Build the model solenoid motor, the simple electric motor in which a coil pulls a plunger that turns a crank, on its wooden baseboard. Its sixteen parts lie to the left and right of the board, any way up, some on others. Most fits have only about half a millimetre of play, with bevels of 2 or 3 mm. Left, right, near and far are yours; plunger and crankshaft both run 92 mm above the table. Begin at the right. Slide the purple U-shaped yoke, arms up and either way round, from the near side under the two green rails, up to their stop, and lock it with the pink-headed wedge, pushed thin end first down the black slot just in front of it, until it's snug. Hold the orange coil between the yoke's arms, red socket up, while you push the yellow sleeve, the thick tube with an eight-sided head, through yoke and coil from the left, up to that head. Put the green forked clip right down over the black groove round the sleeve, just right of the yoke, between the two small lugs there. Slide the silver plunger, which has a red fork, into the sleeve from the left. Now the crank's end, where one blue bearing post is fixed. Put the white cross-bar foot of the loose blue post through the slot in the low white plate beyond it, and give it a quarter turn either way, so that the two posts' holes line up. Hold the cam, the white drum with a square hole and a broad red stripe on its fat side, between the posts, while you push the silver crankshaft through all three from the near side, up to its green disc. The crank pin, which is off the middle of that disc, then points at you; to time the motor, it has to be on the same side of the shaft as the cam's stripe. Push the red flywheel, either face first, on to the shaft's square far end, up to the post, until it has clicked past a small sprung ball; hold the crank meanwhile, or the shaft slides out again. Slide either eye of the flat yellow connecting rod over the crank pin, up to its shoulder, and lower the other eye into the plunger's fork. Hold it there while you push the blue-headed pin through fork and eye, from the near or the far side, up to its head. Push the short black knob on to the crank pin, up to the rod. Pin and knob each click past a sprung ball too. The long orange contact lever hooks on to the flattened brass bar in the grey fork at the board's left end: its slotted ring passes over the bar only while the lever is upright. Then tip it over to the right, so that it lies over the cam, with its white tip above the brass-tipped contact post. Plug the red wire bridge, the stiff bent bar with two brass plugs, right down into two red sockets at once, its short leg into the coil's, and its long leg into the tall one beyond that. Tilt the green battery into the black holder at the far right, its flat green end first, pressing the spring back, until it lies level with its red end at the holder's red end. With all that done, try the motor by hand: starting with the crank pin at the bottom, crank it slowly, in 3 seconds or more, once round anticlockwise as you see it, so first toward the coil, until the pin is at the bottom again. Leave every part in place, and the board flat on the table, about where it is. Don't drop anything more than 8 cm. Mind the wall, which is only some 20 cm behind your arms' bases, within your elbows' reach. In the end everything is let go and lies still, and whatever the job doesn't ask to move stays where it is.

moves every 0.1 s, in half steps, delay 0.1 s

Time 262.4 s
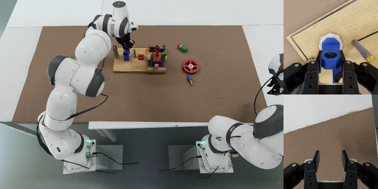C565 R677729364502600500471501404047e605626275 L468743450500600499590499456033e434648338

L503502498501438502490
L503502498500438500490
L503502498500440500490
L503502498500456500490
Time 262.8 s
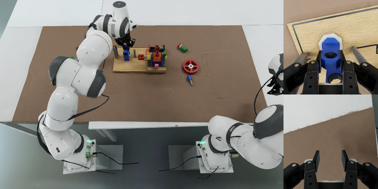C565 R677729364502600500471501404047e605626275 L468743450501600500599499484033e435648338

L503502498501472502490
L503502498500484500490
L503502498500490500490
L503502498501492502490
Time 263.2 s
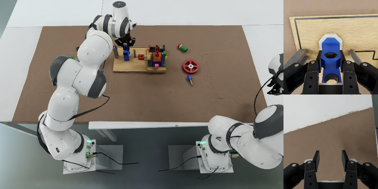C565 R677729364502600500471501404047e605626275 L468743450501600500600499496033e436648338

L503502498501492502490
L503502498501494502490
hold
hold
